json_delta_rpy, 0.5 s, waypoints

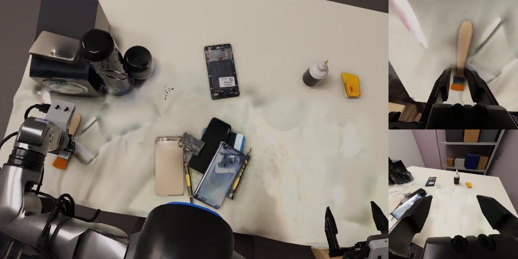R 163 -280 197, 90 34 -26, 34 -94 -4, 82. L 179 345 15, 6 7 -100, 0 -100 -7, 29. Camera 102 9 965, 18 4 -98, 23 -97 0

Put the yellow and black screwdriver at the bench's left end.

{"right": {"position": {"x": 0.0, "y": 0.0, "z": 0.1}}, "left": {"position": {"x": -3.0, "y": -3.4, "z": 6.0}, "rotation": {"roll": -0.8, "pitch": 0.4, "yaw": -0.9}, "grip": 0.38}}
